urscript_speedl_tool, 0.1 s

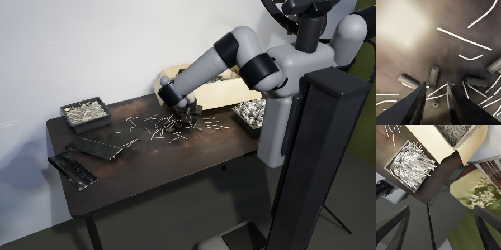R 416 366 1193, -15 95 27, 36 -20 91, 89. L 10 786 1101, 0 100 1, -98 0 21, 27. Camera 814, 0 58 81, 100 0 0

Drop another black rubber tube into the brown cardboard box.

speedl(in_tool([0.000, 0.000, 0.000, 0.00, 0.00, 0.00]), a=5) # right
rq_move(2) # right
speedl(in_tool([0.007, -0.001, 0.011, 0.00, 0.00, 0.00]), a=5) # left
rq_move(177) # left
